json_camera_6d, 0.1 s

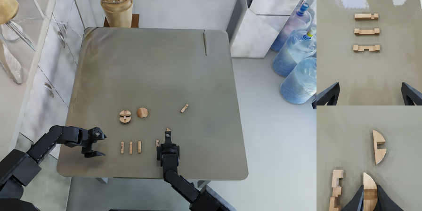R 42 193 1179, -3 -23 97, 100 -2 2, 17. L -251 184 1123, 63 34 70, 2 89 -45, 81. Camera 1154, 1 -45 -89
{"right": {"position": [0.042, 0.193, 1.179], "rotation": [-0.016, -0.973, -0.229, 1.000, -0.022, 0.021], "gripper": 0.017}, "left": {"position": [-0.251, 0.184, 1.123], "rotation": [0.774, -0.302, -0.557, 0.022, 0.891, -0.453], "gripper": 0.081}}

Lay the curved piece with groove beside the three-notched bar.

{"right": {"position": [0.042, 0.194, 1.179], "rotation": [-0.016, -0.973, -0.231, 1.000, -0.022, 0.021], "gripper": 0.011}, "left": {"position": [-0.251, 0.184, 1.123], "rotation": [0.774, -0.302, -0.557, 0.022, 0.891, -0.453], "gripper": 0.082}}
